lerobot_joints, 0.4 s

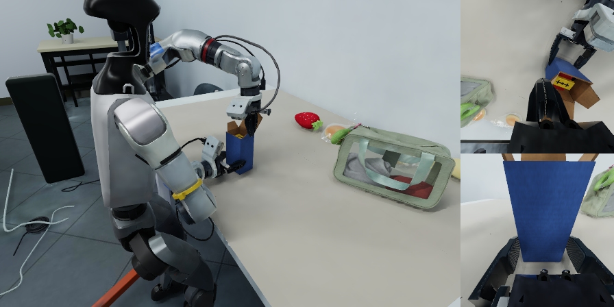R joints -32 -27 81 -6 29 -15 -66, 279 8 43, 97 25 -5, 25 -97 1, 67. L joints -126 23 -111 25 -42 -3 -67, 302 -43 148, 2 -8 -100, -56 82 -7, 0. Camera -60 -638 483, 38 77 -50, 90 -45 0
{"right_j1.pos": -31.6, "right_j2.pos": -26.7, "right_j3.pos": 81.5, "right_j4.pos": -6.0, "right_j5.pos": 28.7, "right_j6.pos": -14.6, "right_j7.pos": -66.5, "right_grip.pos": 81, "left_j1.pos": -126.3, "left_j2.pos": 22.8, "left_j3.pos": -111.3, "left_j4.pos": 24.9, "left_j5.pos": -42.1, "left_j6.pos": -3.2, "left_j7.pos": -66.7, "left_grip.pos": 0}

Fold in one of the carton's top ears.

{"right_j1.pos": -31.7, "right_j2.pos": -26.7, "right_j3.pos": 81.5, "right_j4.pos": -6.0, "right_j5.pos": 28.7, "right_j6.pos": -14.6, "right_j7.pos": -66.5, "right_grip.pos": 72, "left_j1.pos": -128.2, "left_j2.pos": 31.4, "left_j3.pos": -113.9, "left_j4.pos": 12.4, "left_j5.pos": -40.1, "left_j6.pos": -1.4, "left_j7.pos": -62.6, "left_grip.pos": 0}
